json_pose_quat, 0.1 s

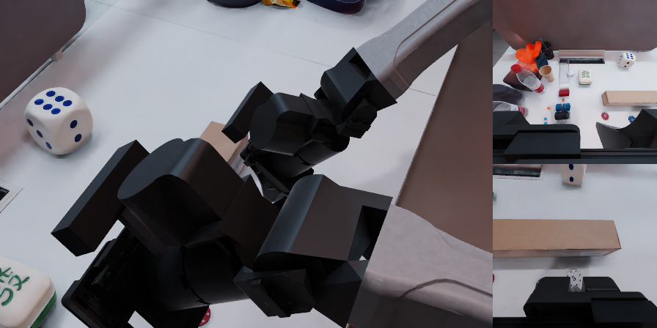R 354 -49 35, 61 -4 -79, -2 -100 4, 0. L 338 308 253, 74 2 -67, 2 -100 0, 74. Camera 125 545 779, 29 -63 -73, -91 -41 0
{"right": {"position": [0.354, -0.049, 0.035], "rotation": [0.023, 0.946, -0.002, 0.323], "gripper": 0.000}, "left": {"position": [0.338, 0.308, 0.253], "rotation": [0.004, -0.914, -0.011, -0.406], "gripper": 0.074}}

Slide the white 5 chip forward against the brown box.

{"right": {"position": [0.369, -0.043, 0.031], "rotation": [0.007, 0.943, 0.002, 0.333]}}
